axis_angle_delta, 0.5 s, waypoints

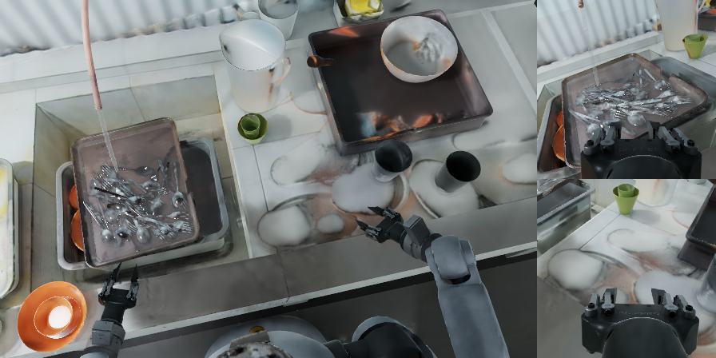R 330 -386 160, 67 28 -69, 44 -90 6, 53. L 368 285 159, 87 -24 -44, -37 -90 -24, 39. Camera 75 -30 1253, 37 -10 -92, -27 -96 0

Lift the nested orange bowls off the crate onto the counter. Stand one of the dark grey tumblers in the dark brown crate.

right position: 6.4 -8.1 1.8; rotation: -0.48 0.33 0.81 22.6; gripper: 5.2
left position: -9.2 12.4 0.3; rotation: 0.81 0.31 -0.50 35.1; gripper: 3.8
